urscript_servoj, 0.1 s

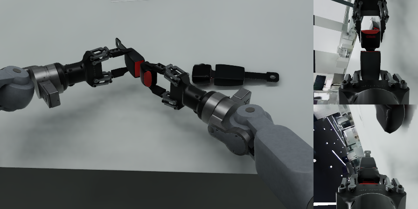R joints -37 62 -28 62 144 -31 -13, 596 11 86, 56 82 -8, -35 15 -93, 53. L joints 1 -54 90 -56 4 -29 -27, 654 72 74, 51 -81 -30, -35 13 -93, 48. Camera -4 -204 862, 54 20 -82, 10 -98 -17
servoj([-0.6537, 1.0896, -0.4917, 1.0821, 2.5092, -0.5451, -0.2354]) # right
rq_move(122) # right
servoj([0.0132, -0.9442, 1.5714, -0.9720, 0.0702, -0.5031, -0.4775]) # left
rq_move(134) # left

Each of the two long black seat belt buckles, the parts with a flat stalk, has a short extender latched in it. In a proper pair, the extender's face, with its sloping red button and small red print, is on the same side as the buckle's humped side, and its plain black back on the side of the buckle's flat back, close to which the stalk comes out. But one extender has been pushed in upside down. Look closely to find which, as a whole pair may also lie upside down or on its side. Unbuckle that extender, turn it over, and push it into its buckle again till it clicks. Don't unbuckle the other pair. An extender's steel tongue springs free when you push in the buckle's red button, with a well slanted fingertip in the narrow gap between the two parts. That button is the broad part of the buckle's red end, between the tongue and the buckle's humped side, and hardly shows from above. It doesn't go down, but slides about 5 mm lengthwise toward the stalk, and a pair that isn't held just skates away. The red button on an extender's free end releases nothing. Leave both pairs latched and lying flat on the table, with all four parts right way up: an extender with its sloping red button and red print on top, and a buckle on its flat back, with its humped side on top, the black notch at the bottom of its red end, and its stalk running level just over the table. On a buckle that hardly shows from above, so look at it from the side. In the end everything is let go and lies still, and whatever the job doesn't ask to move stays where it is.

servoj([-0.6495, 1.0626, -0.5178, 1.1112, 2.5226, -0.5313, -0.2436]) # right
rq_move(223) # right
servoj([0.0123, -0.9438, 1.5718, -0.9687, 0.0688, -0.5042, -0.4752]) # left
rq_move(242) # left
